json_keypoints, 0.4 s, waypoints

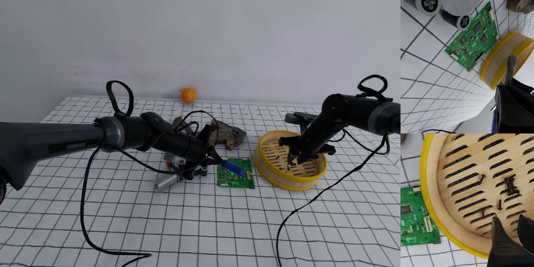R 388 -277 83, 15 1 -99, -17 -98 -3, 22. L 347 -26 120, 24 -71 -67, 64 -40 65, 5. Camera 23 30 512, 74 -2 -68, 1 -100 4
{"right": {"points": [369.6, -277.5, 202.0, 391.7, -256.2, 84.2, 384.4, -297.2, 82.8]}, "left": {"points": [318.0, 58.8, 199.5, 355.3, -31.0, 128.0, 338.9, -20.9, 111.3]}}

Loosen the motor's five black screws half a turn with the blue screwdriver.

{"right": {"points": [280.3, -223.0, 221.3, 339.8, -191.3, 118.8, 344.5, -242.1, 118.5]}, "left": {"points": [318.0, 58.7, 199.4, 353.6, -29.9, 126.0, 340.7, -21.9, 112.9]}}
